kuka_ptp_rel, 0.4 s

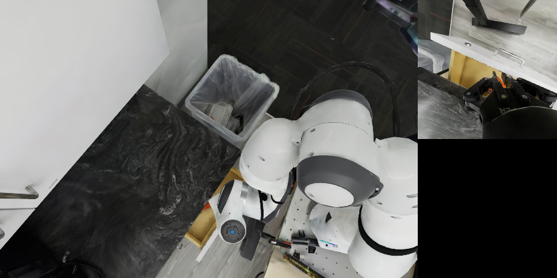R joints -24 41 30 -141 -98 151 86, 350 95 -55, 5 -18 -98, -16 97 -18, 22. Camera 426 112 998, 10 -24 -97, -92 -40 1

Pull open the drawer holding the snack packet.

PTP_REL {A1 -3.06, A2 2.38, A3 1.29, A4 -2.69, A5 10.38, A6 3.77, A7 -10.08}
